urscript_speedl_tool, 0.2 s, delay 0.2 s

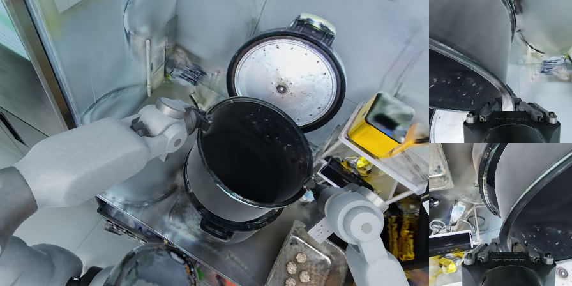R 415 712 322, 15 79 59, -80 -25 54, 18. L 109 670 493, 42 65 63, -84 2 54, 18. Camera 1196, 16 85 51, 98 -19 0

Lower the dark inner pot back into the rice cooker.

speedl(in_tool([-0.001, -0.011, 0.011, -0.01, 0.03, 0.01]), a=5) # right
rq_move(255) # right
speedl(in_tool([0.001, -0.009, 0.005, -0.01, 0.02, 0.05]), a=5) # left
rq_move(255) # left
